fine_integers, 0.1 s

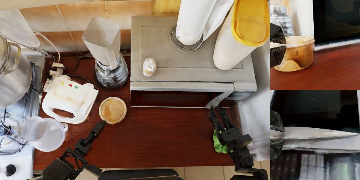R 409 -346 99, 95 27 -17, 28 -96 1, 16. L 361 160 72, 79 -56 -24, -19 15 -97, 6. Camera 164 22 1084, 33 -1 -94, -3 -100 0
40862,-34591,9948,-22558,-3261,-18956,1579,36056,16024,7200,-9525,18744,-14634,559

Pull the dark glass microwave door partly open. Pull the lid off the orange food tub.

38406,-33307,9946,-22492,-3186,-18930,0,35023,15310,7023,-9569,18810,-14708,0
